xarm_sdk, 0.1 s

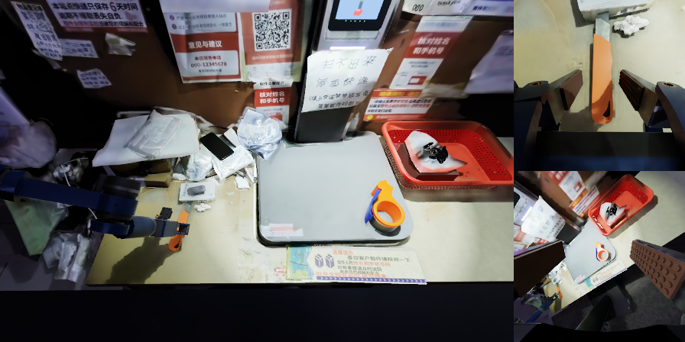R 249 -508 540, 57 -1 -82, -52 -78 -36, 75. L 352 248 34, 41 -7 -91, -16 -99 1, 50. Base. Head 0 53. Camera 23 1 760, 60 -1 -80, -1 -100 0
right.set_servo_cartesian([248.5, -507.8, 539.6, -156.6, -26.7, -44.8])
right.set_gripper_position(846)
left.set_servo_cartesian([352.0, 248.5, 34.3, 179.6, -24.6, -9.0])
left.set_gripper_position(564)
base.move(0.0, 0.0, 0.0)
head.move(0.0, 52.9)

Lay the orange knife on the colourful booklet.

right.set_servo_cartesian([248.6, -507.8, 539.7, -156.6, -26.8, -44.9])
left.set_servo_cartesian([352.7, 248.5, 31.6, 179.6, -24.7, -9.1])
left.set_gripper_position(581)
